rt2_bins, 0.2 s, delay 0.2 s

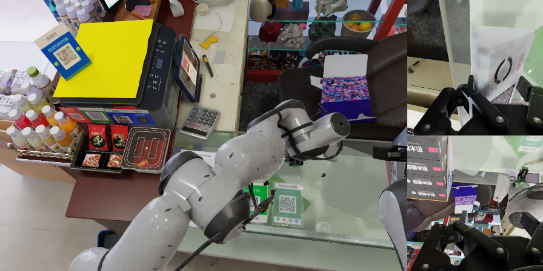R 349 -361 385, 49 -2 -87, 2 100 -2, 89. L 530 -165 1, 19 29 -94, -98 7 -18, 72. Camera 4 8 1104, 47 12 -87, 6 -99 -11

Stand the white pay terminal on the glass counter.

0 128 128 128 128 128 128 0 128 128 128 128 128 128 165
